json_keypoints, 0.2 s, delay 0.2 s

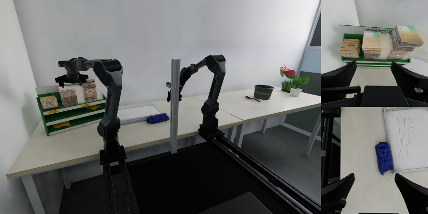R 238 -149 154, 3 45 -89, 100 -8 0, 99. L 329 464 305, 73 24 -64, 31 -95 0, 87. Camera -714 328 519, 86 -36 -36, -38 -93 1
{"right": {"points": [234.4, -202.1, 261.3, 179.0, -143.7, 154.1, 297.7, -153.6, 153.6]}, "left": {"points": [240.8, 435.1, 382.1, 345.2, 412.6, 305.5, 311.8, 514.5, 305.1]}}

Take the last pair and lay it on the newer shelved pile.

{"right": {"points": [234.5, -202.0, 261.3, 178.8, -143.7, 154.1, 298.2, -153.6, 153.7]}, "left": {"points": [231.3, 434.4, 381.8, 334.1, 410.9, 303.1, 300.4, 513.9, 302.8]}}
